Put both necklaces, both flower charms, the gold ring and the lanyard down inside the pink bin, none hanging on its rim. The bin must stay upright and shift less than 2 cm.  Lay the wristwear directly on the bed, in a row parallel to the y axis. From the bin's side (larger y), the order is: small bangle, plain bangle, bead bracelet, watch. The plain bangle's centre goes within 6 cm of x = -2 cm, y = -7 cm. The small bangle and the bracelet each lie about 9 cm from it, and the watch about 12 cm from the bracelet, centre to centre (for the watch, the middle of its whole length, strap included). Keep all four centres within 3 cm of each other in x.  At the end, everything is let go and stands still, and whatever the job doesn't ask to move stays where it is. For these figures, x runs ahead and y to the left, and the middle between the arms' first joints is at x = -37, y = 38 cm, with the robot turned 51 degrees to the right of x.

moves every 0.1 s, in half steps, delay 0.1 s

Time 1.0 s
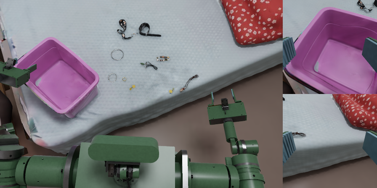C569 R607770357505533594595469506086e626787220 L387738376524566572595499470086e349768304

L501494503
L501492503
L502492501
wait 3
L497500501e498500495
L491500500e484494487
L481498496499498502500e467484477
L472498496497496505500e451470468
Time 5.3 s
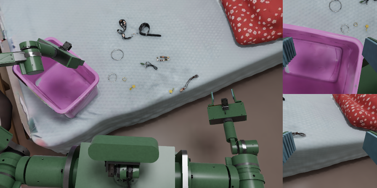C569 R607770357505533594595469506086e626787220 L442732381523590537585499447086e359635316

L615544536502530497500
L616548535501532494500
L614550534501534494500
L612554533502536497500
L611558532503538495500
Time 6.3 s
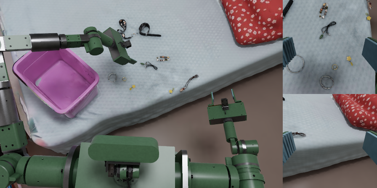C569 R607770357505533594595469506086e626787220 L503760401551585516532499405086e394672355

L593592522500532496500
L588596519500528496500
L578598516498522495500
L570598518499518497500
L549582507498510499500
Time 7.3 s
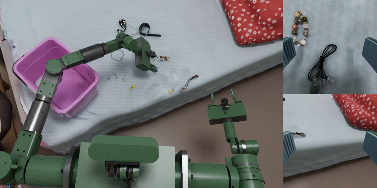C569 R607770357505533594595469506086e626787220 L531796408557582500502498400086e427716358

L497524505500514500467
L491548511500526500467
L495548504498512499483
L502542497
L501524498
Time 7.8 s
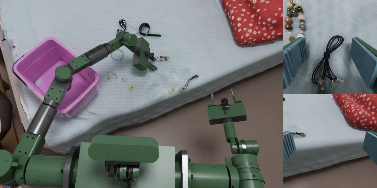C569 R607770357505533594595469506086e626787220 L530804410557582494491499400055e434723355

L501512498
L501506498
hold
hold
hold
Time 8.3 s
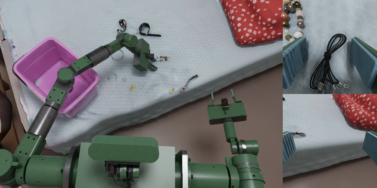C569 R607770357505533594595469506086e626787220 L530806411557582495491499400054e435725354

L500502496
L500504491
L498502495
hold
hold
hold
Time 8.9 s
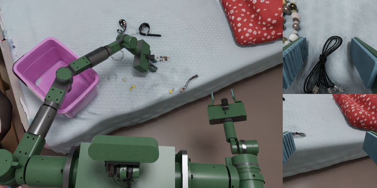C569 R607770357505533594595469506086e626787220 L531806409558581494491499400054e434725355

L500500500500500500460
L500500500500500500460
L500500500500500500463
L500500500500500500481
L500500500500500500490
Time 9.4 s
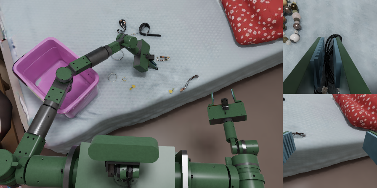C569 R607770357505533594595469506086e626787220 L531806409558581495491500400011e433724355

L500500500500500500490
L500500500500500500490
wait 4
L494472499500500500507
L487444495
L465414492501498503500
L450396488
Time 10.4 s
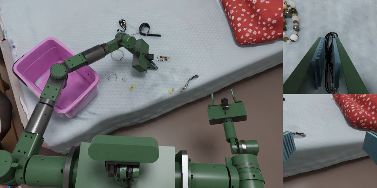C569 R607770357505533594595469506086e626787220 L528800407557582493492498400009e427719357

L440392485503496504500
L433392485502494505507
L427396482502494505500
L425400479502494505507
L420406476502494505500
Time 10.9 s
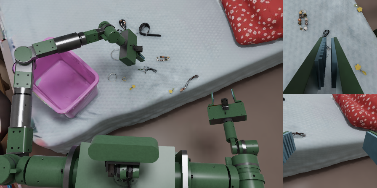C569 R607770357505533594595469506086e626787220 L512771401554584496497498400006e404696361

L500500500500500500507
L500500500500500500500
L479484484498498503507
L489482503
L501496503501500498507
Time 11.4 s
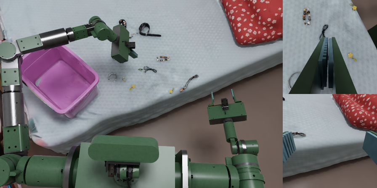C569 R607770357505533594595469506086e626787220 L505763400552585498499499400002e396687359

hold
L501500498500500500507
hold
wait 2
L523506504499498502540
L545510509500498504540
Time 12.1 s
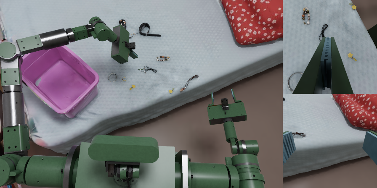C569 R607770357505533594595469506086e626787220 L505763400552585498499499400008e398688360

L568532510501496510540
L580556513500492512540
L569578508501492514534
L554594505500492516515
L542596503500494512500
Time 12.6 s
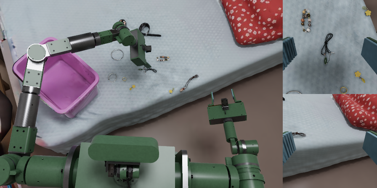C569 R607770357505533594595469506086e626787220 L522777403543590502506499400085e421692360

L530592500500496509500
L516570500
L511550497
L504528497
L500506500
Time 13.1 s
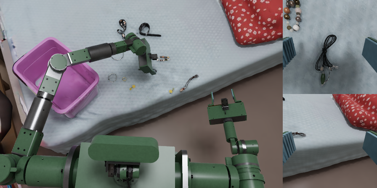C569 R607770357505533594595469506086e626787220 L528796404538593503509499400086e434704358

hold
hold
L502524501500512500467
L501548503500524500467
L501550498500514500483
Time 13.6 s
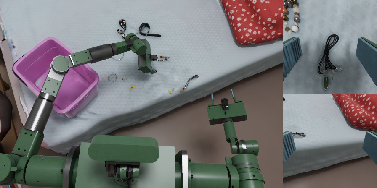C569 R607770357505533594595469506086e626787220 L528799405538593501502500400064e435707357

L503540495
L501524498
L500512500
L500504500
L500502500
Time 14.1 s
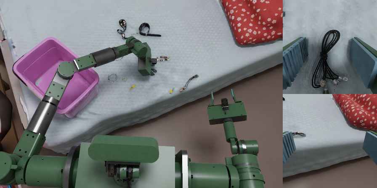C569 R607770357505533594595469506086e626787220 L528807404538592499498500400054e438714356

hold
hold
L501500498500500500460
L501500498500500500460
L500500500500500500464
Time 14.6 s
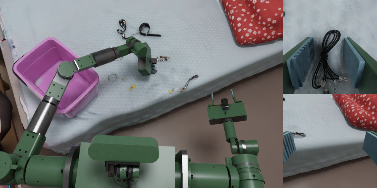C569 R607770357505533594595469506086e626787220 L528807404538592499498500400028e438714356

L498500499500500500481
L500500500500500500491
L500500500500500500491
L498500499500500500491
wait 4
L497470498500500500507
L490438497
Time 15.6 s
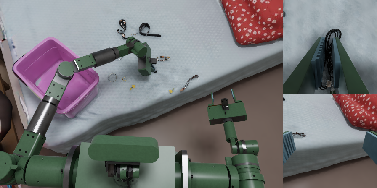C569 R607770357505533594595469506086e626787220 L528806404538593499498500400010e437712356

L473408494
L459386491500496500500
L444382489
L434386486502496501500
L423396482502494501500
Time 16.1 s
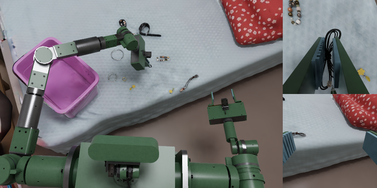C569 R607770357505533594595469506086e626787220 L518781400538593499500499400010e421693360

L416402478500494500500
L405416477500492500500
L396426472502492501500
L389442470502494501500
L382454469502494501500
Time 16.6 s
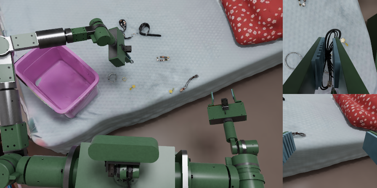C569 R607770357505533594595469506086e626787220 L493758392537593501506499400010e393673355

L379468467500492500500
L377478466500492500500
L377490466500492500500
L377500466500490500500
L378516464500490500500
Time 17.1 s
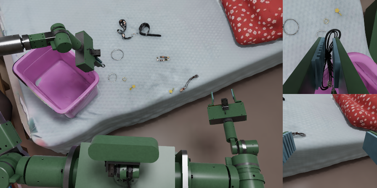C569 R607770357505533594595469506086e626787220 L461753382536593504513499401010e362668343

L380528465500492500500
L392552467499494502500
L402572471500492500500
L429598479500492500500
L453616485500494500500
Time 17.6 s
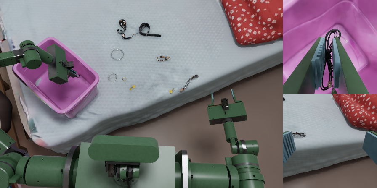C569 R607770357505533594595469506086e626787220 L432766375535593507520500402010e339677328

L478620490500496500500
L493620496499496502500
L504604497
L508590498498498499500
L507566499
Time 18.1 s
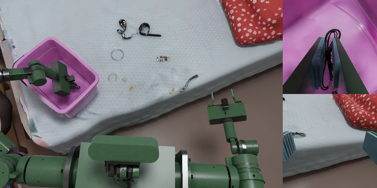C569 R607770357505533594595469506086e626787220 L428796373534594508523500403010e337690331

L503550499
L502526501
L501506498
hold
hold
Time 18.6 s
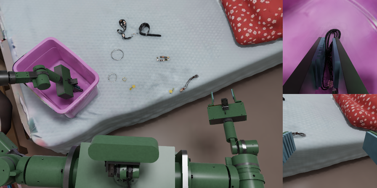C569 R607770357505533594595469506086e626787220 L428804373534594508524500403009e339695333

L500500500500500500540
L500498500500500500540
L496468500500500500540
L492438498500500500540
L492404502504498497525
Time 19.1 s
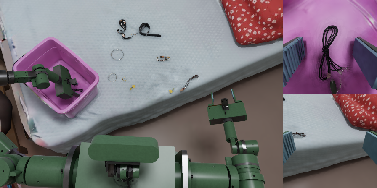C569 R607770357505533594595469506086e626787220 L427801372533594507524499403071e338693332

L490382501505494496506
L501374503503492495500
L513374505504494493500
L537384507504494493500
L557390509504492493500
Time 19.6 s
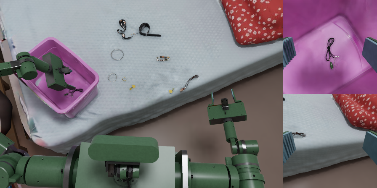C569 R607770357505533594595469506086e626787220 L429770373538592512529500404086e334679324

L580408508507492492500
L595426510507492492500
L609444510507492492500
L618458511505492491500
L619470509505492491500
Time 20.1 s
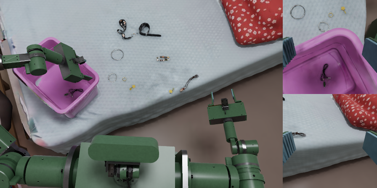C569 R607770357505533594595469506086e626787220 L454749375543588519538501408086e348665331

L620478510507492492500
L622488511507492492500
L625494510505492491500
L623500509507492492500
L623506509507492492500
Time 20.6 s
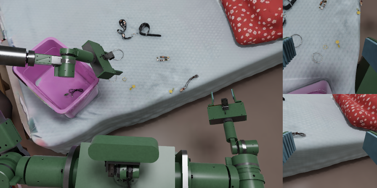C569 R607770357505533594595469506086e626787220 L487744379549582529548503412086e375655343

L623512509505492491500
L623516509506490490500
L622524506508492490500
L620530507507492492500
L617538508505492491500
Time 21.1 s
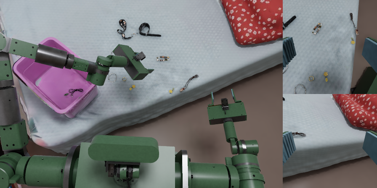C569 R607770357505533594595469506086e626787220 L520747383553575539557503418086e404661352

L618544506505492491500
L613554506504492493500
L609562506504492493500
L603572505504492493500
L597580503504494493500
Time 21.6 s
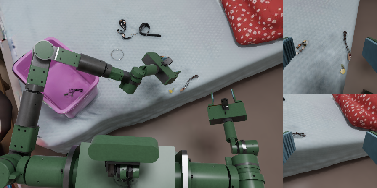C569 R607770357505533594595469506086e626787220 L551760386555569547564501423086e433680355

L588590503503494495500
L584596501503494495500
L571598500503496495500
L560600499502496497500e555614467
L539584499e534598471
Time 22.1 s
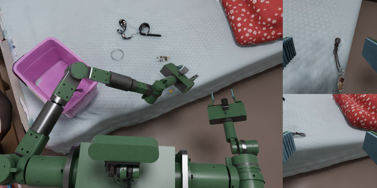C569 R607770357505533594595469506086e626787220 L572784389556564553569500428086e454704350

L524570493
L512536495
L502508497
hold
hold
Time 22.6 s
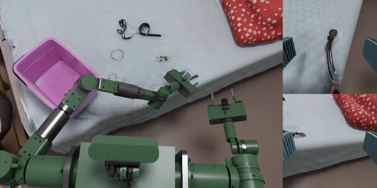C569 R607770357505533594595469506086e626787220 L577797388555564553570499428086e459719345

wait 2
L500524500500500500460
L499546497498500499460
L500546496500500500472
L501536498500500500490
L501522498500500500495e492536493
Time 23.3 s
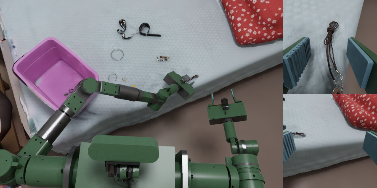C569 R607770357505533594595469506086e626787220 L577804388555564553570500428045e460724343

L498512499e490530497
L499506497
hold
hold
hold
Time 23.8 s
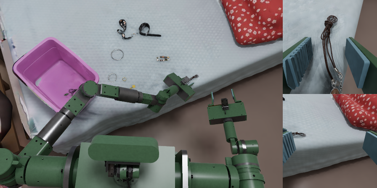C569 R607770357505533594595469506086e626787220 L577806387556564553569500428042e459728342

L500500500500500500460
L500500500500500500460
L500500500500500500476
L501500498500502500494
hold
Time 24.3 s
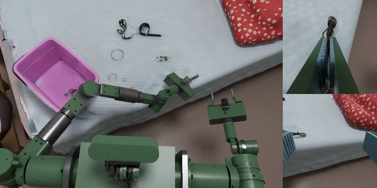C569 R607770357505533594595469506086e626787220 L578805387556563553569499428004e459728342

hold
hold
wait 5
L499500502500498500538
L499500502500500500538
L499480502500500500523
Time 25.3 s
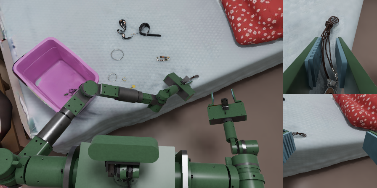C569 R607770357505533594595469506086e626787220 L577805388556564553569499428027e459728343

L499458502
L500452500
L499454502e487486511
L500476500e491502504
hold
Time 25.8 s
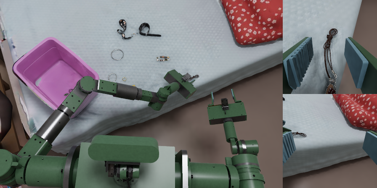C569 R607770357505533594595469506086e626787220 L577796388556564553569500428040e457724345

hold
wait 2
L498524499500498500500
L494548499499494502500
L495548497
L499538497
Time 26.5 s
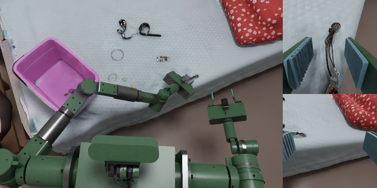C569 R607770357505533594595469506086e626787220 L576802388554564554571500430040e458727343

L500524500e497530489
L501512498e495526493
L501506498
hold
hold
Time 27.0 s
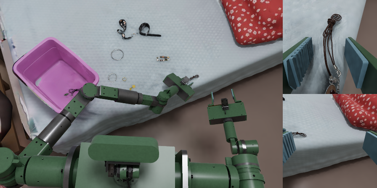C569 R607770357505533594595469506086e626787220 L576806388554564555571501430040e458733341

hold
L500500500498500499460
L500500500498500499460
L498502499500500500477
L501500498501500498495
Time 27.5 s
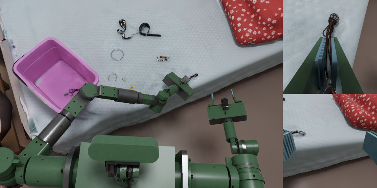C569 R607770357505533594595469506086e626787220 L576806389554564555571500430006e458733342

hold
hold
hold
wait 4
L495470497499500502506
L489438496
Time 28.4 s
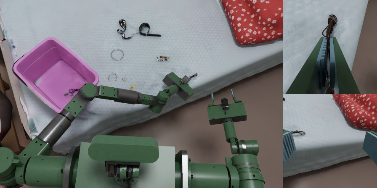C569 R607770357505533594595469506086e626787220 L576805388554564555571500430004e456731343

L472410496499502502500
L459388500498504503500
L448384503495506504500
L443384500494506506500
L434388500496506507500
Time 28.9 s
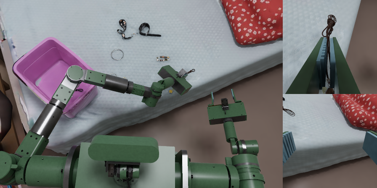C569 R607770357505533594595469506086e626787220 L566780385554568550568499427004e445713353

L428390499496506507500
L420398496495506509500
L414402498495508509500
L406412496493508508500
L400420495493508508500
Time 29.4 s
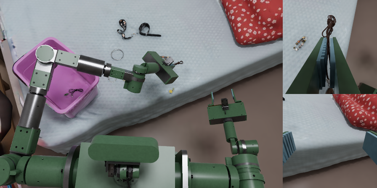C569 R607770357505533594595469506086e626787220 L545753383552575542562500422004e425689359

L394430493493508508500
L389438491493508508500
L383448492493506508500
L379456492493506508500e389458477
L377464491493506508500e388466472
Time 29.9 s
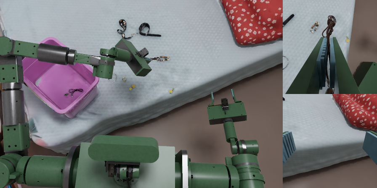C569 R607770357505533594595469506086e626787220 L515737380548581532555500417004e397676357

L375470490494506506500
L375480490496506507500
L375486490496506507500
L373494489495504504500
L373502489496502503500
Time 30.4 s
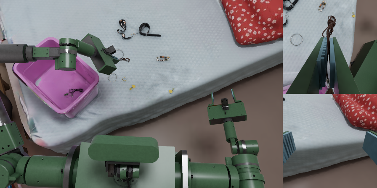C569 R607770357505533594595469506086e626787220 L481732376545586525549500413004e367673347

L373510489
L375518490e391530425
L378530489e396536419
L380540490
L389558491
